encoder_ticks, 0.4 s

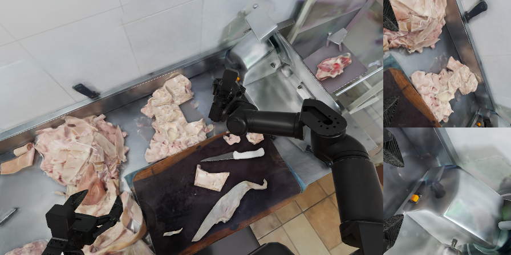R joints -75 -37 103 -77 -115 -24 -76, 649 -363 131, 57 -63 -53, -74 -67 0, 75. L joints -74 100 -79 -140 88 29 6, 419 237 246, 64 -45 -62, -57 -82 0, 95. Camera 227 33 964, 34 -16 -93, -43 -90 0
1192,1625,3215,1170,736,1770,1181,75,1204,3189,1144,458,3055,2378,2119,95

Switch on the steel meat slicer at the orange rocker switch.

1190,1624,3214,1171,735,1772,1182,95,1204,3189,1144,458,3055,2378,2119,95
